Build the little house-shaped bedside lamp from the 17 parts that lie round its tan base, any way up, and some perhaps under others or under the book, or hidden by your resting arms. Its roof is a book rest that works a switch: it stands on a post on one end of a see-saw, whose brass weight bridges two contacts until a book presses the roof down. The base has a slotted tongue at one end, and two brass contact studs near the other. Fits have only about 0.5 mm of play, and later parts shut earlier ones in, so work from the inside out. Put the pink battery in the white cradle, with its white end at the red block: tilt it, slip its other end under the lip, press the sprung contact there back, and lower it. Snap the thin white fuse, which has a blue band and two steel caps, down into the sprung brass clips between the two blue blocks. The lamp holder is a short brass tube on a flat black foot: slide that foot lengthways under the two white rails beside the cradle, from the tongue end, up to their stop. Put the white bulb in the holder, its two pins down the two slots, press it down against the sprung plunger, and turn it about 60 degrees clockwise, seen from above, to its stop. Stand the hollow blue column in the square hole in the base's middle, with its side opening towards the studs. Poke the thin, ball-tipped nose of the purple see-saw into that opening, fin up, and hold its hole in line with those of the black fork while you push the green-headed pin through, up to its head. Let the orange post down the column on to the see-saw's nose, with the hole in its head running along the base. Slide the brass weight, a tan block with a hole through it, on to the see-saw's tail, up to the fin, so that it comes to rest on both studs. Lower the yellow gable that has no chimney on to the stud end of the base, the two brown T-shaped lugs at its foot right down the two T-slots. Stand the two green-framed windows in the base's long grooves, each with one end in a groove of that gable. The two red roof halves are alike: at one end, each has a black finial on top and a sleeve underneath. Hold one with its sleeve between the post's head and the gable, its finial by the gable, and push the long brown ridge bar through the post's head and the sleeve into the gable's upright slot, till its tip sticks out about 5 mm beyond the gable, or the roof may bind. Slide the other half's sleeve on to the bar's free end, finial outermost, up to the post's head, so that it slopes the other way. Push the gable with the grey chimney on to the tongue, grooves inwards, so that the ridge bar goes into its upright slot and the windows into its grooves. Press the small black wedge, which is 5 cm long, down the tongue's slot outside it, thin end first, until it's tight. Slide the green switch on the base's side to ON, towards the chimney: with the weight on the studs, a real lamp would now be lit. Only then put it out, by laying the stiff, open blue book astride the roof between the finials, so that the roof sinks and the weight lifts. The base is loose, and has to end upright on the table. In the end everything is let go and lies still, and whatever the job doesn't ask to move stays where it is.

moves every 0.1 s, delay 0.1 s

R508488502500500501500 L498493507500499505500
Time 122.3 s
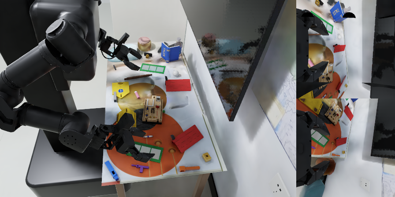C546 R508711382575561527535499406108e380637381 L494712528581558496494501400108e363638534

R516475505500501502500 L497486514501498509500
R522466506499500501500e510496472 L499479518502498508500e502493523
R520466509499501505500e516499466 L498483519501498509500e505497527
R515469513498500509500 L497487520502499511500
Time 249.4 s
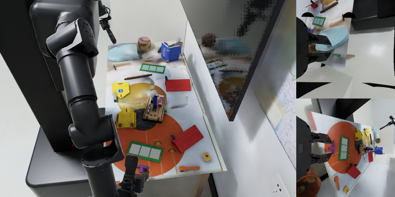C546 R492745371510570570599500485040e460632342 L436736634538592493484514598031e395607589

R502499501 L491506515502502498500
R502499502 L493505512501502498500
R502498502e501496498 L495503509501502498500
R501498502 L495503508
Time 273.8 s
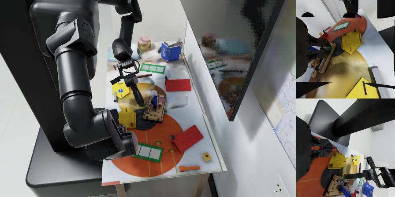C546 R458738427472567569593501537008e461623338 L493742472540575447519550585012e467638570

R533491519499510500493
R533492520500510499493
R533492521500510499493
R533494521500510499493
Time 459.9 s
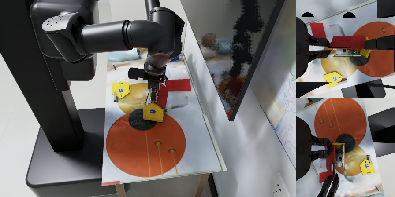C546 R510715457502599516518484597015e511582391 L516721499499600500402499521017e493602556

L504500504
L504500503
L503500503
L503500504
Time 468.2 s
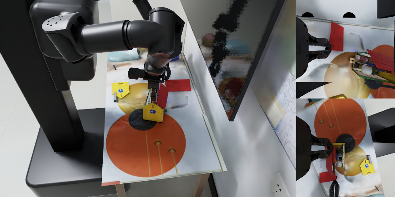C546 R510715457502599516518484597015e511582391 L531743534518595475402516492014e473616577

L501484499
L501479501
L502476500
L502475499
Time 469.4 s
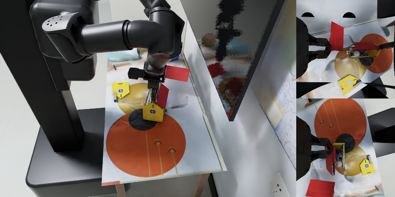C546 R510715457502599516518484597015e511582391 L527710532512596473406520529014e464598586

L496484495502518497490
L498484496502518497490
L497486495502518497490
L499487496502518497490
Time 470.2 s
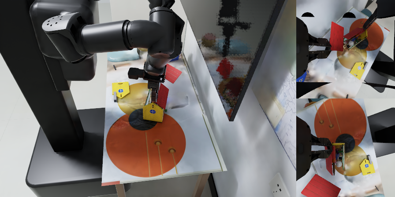C546 R510715457502599516518484597015e511582391 L523700528504597474436523574014e466593584

L499492494502518497490
L499493494502518497490
L499495495502518497490
L499495493501518497490
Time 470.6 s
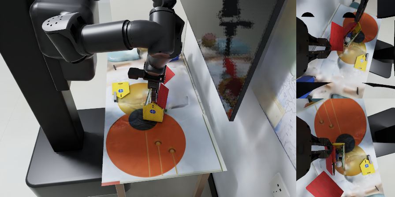C546 R510715457502599516518484597015e511582391 L521698526501597477459521589014e470591581

L499497493501518497490
L499499493502518497490e513491488
L498502493502518497490e514492487
L497504495502518497490
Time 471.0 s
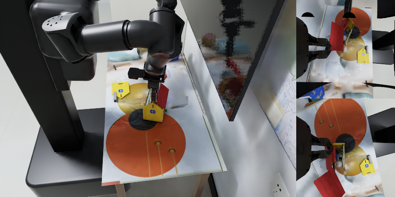C546 R510715457502599516518484597015e511582391 L520698524499598479485520597014e475589577

L496509494502518498490
L496513492502518498490
L497516493501513499490
L498515495500507500490
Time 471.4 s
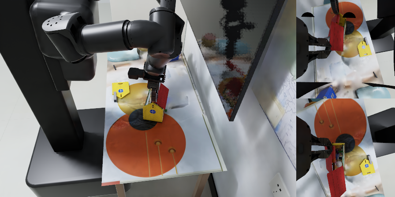C546 R510715457502599516518484597015e511582391 L519703522498598483511517598014e480589573

L499513497500504499490
L499511497500503499490
L499509496
L499507496500502500490
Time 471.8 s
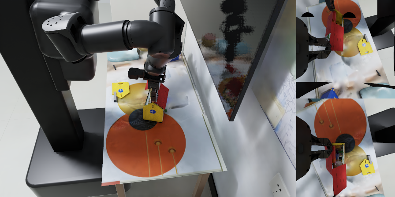C546 R510715457502599516518484597015e511582391 L518708521498599483517517597014e482591571

L501507497500503500490
L501507497
L500507498500502500490
L500504498
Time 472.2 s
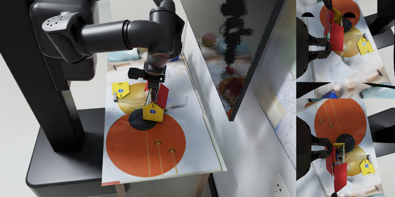C546 R510715457502599516518484597015e511582391 L518711520497599484520516597014e484593569

L501501498
L501500498
L501500498
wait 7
L501500498
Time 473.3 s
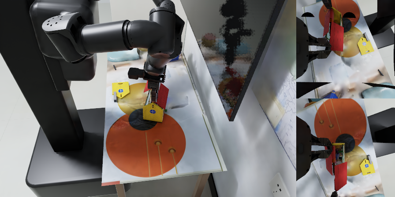C546 R510715457502599516518484597015e511582391 L518712520497599484520516596014e484593569

L502500497
L504501496500500499490
L504501496
L503501497499500499490
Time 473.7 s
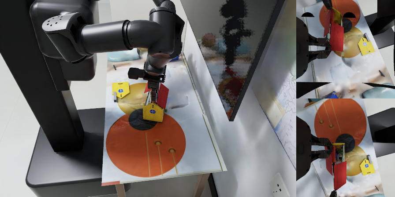C546 R510715457502599516518484597015e511582391 L519712518498599484521517596014e485593568

L503501497
L502501497
L502501497
L501500498
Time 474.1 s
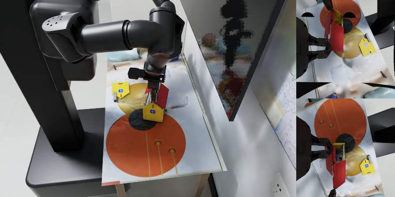C546 R510715457502599516518484597015e511582391 L519712517498598483521517596014e485594567

L501500498
L501501498
L501501497
hold
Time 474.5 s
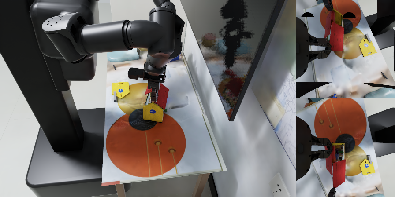C546 R510715457502599516518484597015e511582391 L520713516498598483521517596014e486594567

hold
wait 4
L500500499
L501500498500499501490
L501501497
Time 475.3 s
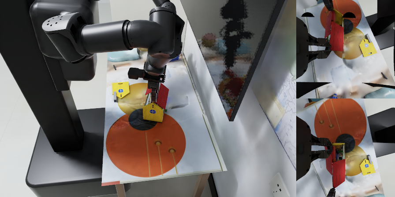C546 R510715457502599516518484597015e511582391 L520713515498598483520517596014e486594566

L500501498500500502490
L499500497
L499500496
L499500495
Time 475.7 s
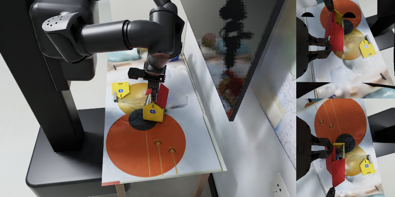C546 R510715457502599516518484597015e511582391 L520713514496598483520518596014e488594564

L498500495
L498500494
L498500494
L498500494
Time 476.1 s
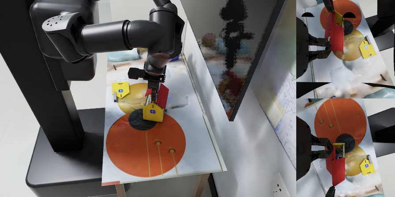C546 R510715457502599516518484597015e511582391 L520713512496598483520518596014e488595564

L498500495
L498500495
L498499495
L498499495
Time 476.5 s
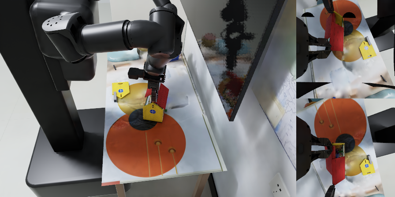C546 R510715457502599516518484597015e511582391 L519713511496598483519518596014e488595563

L499500495
L499500495
L498500494
L498500495
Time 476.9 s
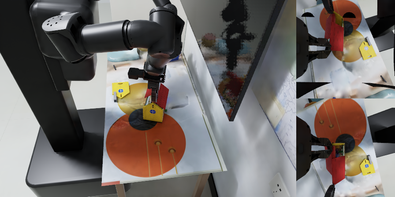C546 R510715457502599515519485597015e511582391 L519713510496599483520517597014e489595563

L498500495
L499499496
L499499496
L498499496
L499499496
L499499496
L499499497
L499499497
L499499497
L499499497
L499499497
L499499497
L499499497
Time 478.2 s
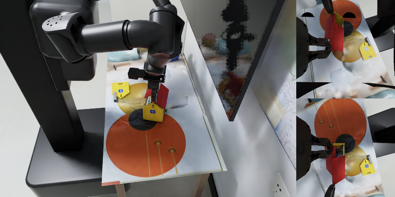C546 R510715457502599515519485597015e511582391 L519713509496599483520517597014e489595563

L499500498
R499501498 L501501502
R499501498 L501501503
R499501498 L501501503
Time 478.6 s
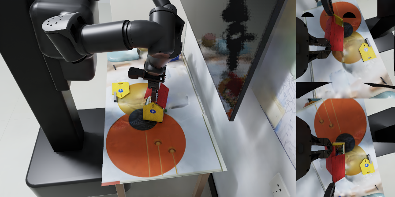C546 R510715457502599516518484597015e511582391 L519713508496598482520518596014e489595562

R499501498 L500501498
R499501498 L499501494
L498501490
L497501489
L497501489
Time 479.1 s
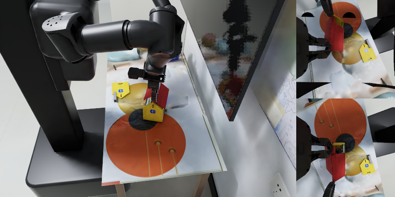C546 R510715457502599516519484597015e511582391 L518713504496598483520518596014e490595561

L497501489
L497501489
L497501489
L498501493
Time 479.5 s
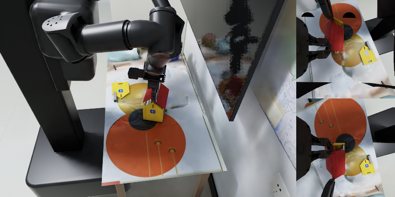C546 R510715457502599516519484597015e511582391 L517713500496598482520518596014e491595559

L498501495
L498501494
L498501493
L499500496
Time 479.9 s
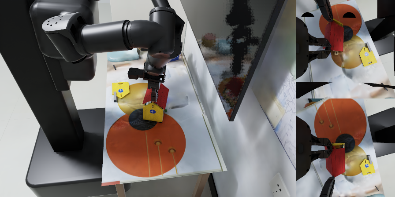C546 R510715457502599515519484597015e511582391 L517713497496598482520518596014e492596558

L499500497
L499501497
L499501496
L499501496
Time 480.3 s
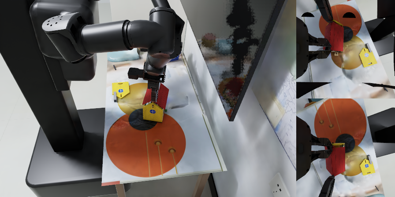C546 R510715457502599515519484597015e511582391 L516713496496598482520518596014e492596557

L499500498
hold
hold
hold
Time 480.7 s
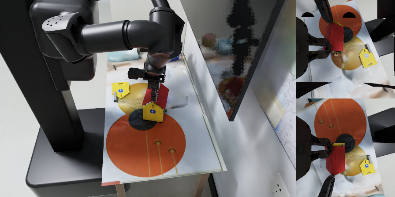C546 R510715457502599515519484597015e511582391 L516713495496598482520518596014e493596557

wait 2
L500501499
L500501498
L499501498
L499500498
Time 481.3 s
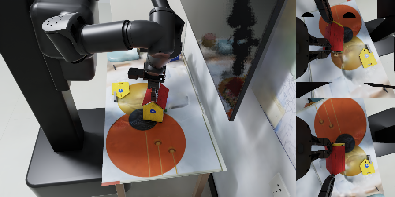C546 R510715457502599516519484597015e511582391 L516713495496598483520518596014e493596556

L499500498
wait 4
L500500499
hold
hold
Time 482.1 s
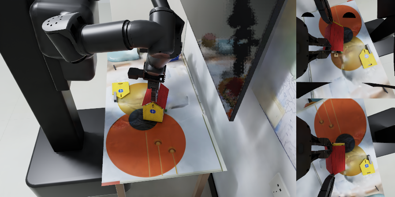C546 R510715457502599516519484597015e511582391 L516713494496598483520518596014e493596556

hold
L501501502
L501500502
L501500503
L501500503
L501500503
L501500502
L501500502
L501500502
L501500502
L501500502
L501500502
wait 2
L501500502
L501500503
L501501503
L500501501
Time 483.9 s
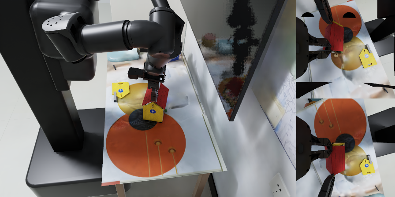C546 R510715457502599516518484597015e511582391 L516713495496598482520518596014e493596556

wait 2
R500500499500500499519 L500500501501500500515
R500500499500500499519 L500500501501500500515
R500500500500500500516 L500500499500500500513
R502499501500500500507 L500499497499500500506
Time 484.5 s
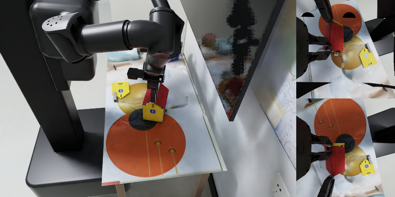C546 R509715457502599515518485597029e511582391 L516713496496599483520517597025e493596557

R502499501 L500499498
R502499502 L499499498
R502499502 L499499498
R501499502 L499499497
R501499502 L499499497
R501499502 L499499497
R501495501 L499495498
R501490500 L500491499
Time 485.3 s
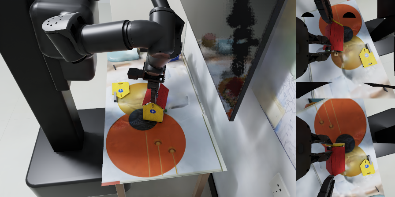C546 R510715456502599515518485597033e511582391 L516713496496598483520517596028e492596557

R501482500 L501483501
R502477499 L500478502
R502469498 L501470503
R502464497 L501465504
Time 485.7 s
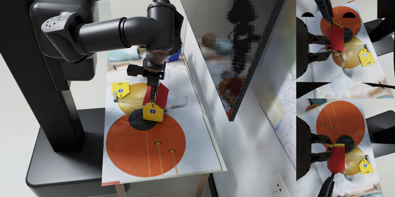C546 R509708455502599514518485597033e509577388 L516706497496598483519517597028e491592559

R503476500e492487484 L502476501
R504490502e497498491 L501491498
R501498502 L498499498
R500499502 L499499498
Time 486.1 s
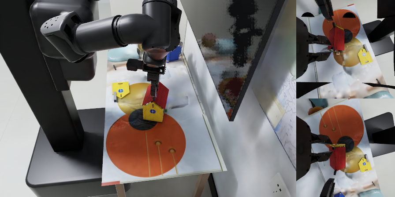C546 R509701454502599515519485597033e507573383 L517699498497598483520517597028e489588561

L499499498
R502499501 L499499498
R502499501 L499499498
L499499498
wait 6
L494505502502501501500e501503499
L480517506505506503500e505512495
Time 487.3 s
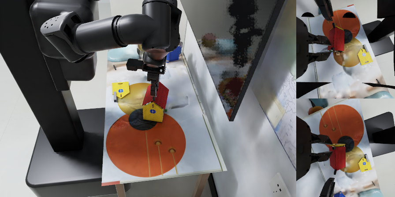C546 R510701455502599515519485597033e507573383 L516699498496599483520517596028e490589560

L460532510509514507500e509525490
L443543515513521510500e511538485
L433548516514525511500e510549481
L428549516513530511500e506557479
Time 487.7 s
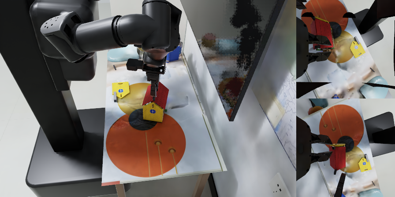C546 R510701455502599515518485597033e507573383 L497715505484599505545503589028e493602555

L426546512512534511500e501564476
L428542505509535509500e494567473
L434539496504535507500e486566473
L440533488501534505500e480563474
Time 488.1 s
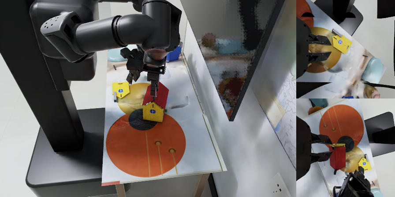C546 R510701455502599515518485597033e507573383 L471732509483594529584498555028e491627544

L445527478498531502500e475558474
L452522472495526501500e473549477
L459515472493521501500e474539482
L469510476494515501500e478528487
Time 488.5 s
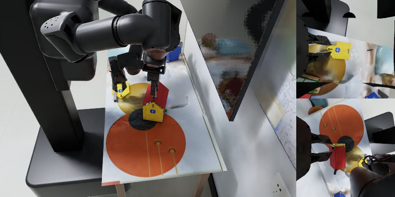C546 R510701455502599515518485597033e507573383 L455740501495595530598499521028e484645536

L480505484496508501500e486517491
L491502493e494507496
L498501499
hold
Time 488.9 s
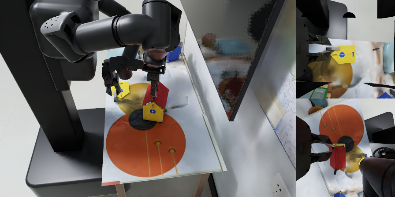C546 R510701455502599515518485597033e507573383 L449742495497597526599500511028e479652533

hold
hold
L499500500500500500514
L499500500500500500514
L499500500500500500511
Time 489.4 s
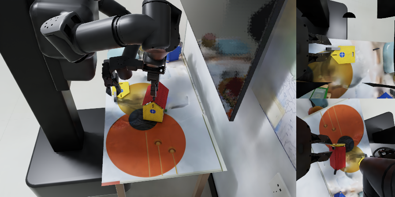C546 R510701455502599515518485597033e507573383 L449742495497597525599500511038e479652533

L499500500500500500505
hold
hold
hold
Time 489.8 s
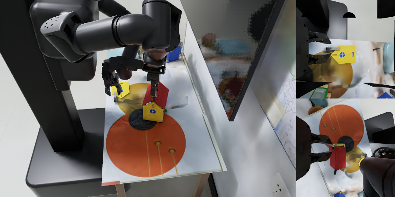C546 R510701455502599515518485597033e507573383 L449742495497597525599500511043e478652532

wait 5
L501508498
L503515496501499499500
L503511496
L502509499
L501511502
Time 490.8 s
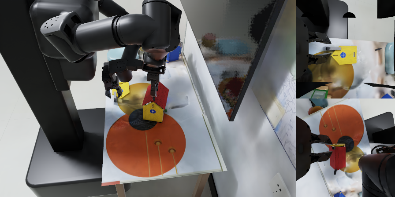C546 R510701455502599515518485597033e507573383 L449747494498596526599499512043e477653530

L500510503
L500508503
L501507503
L501505503
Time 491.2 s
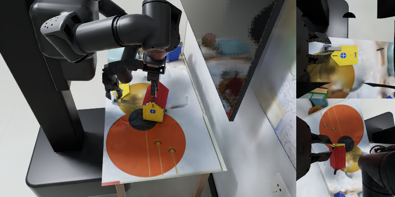C546 R510701455502599515518485597033e507573383 L449750495498597526599499511043e476655530

L501504502
L502504502
L501505502
L501505502
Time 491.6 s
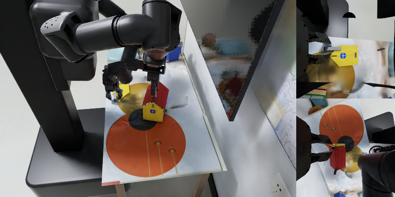C546 R510701455502599515518485597033e507573383 L449752495498597526599499512043e475655530

L501503502
L502501502
L502501501500500500460
L501500501500500500460
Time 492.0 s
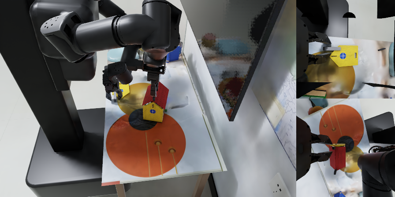C546 R510701455502599515518485597033e507573383 L449753495498597526599499511034e475656530

L501500501500500500467
L501500501500500500485
L501500501500500500485
L501500501500500500485
